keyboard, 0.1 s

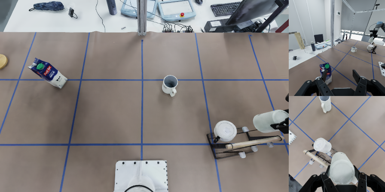R 532 532 98, 1 100 0, 73 0 68, 78. L -584 466 252, 73 47 50, 59 -6 -80, 88. Camera 795, 1 94 35, 100 -1 0

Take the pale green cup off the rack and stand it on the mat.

R> r1 x16
